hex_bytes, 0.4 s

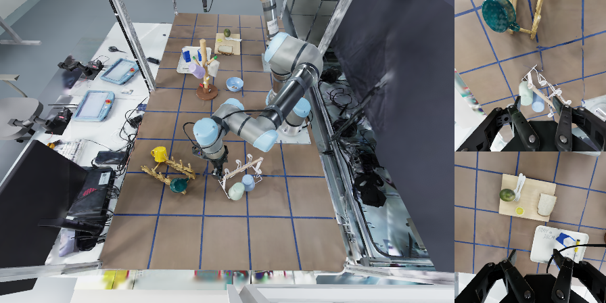R -162 709 1722, 1 100 -1, 15 -1 -99, 83. L 3 757 336, 19 98 0, 26 -5 96, 74. Camera 1015, 2 87 49, 100 -3 0

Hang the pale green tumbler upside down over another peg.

8008008008008008000B665970B9B07AC8A569E27D
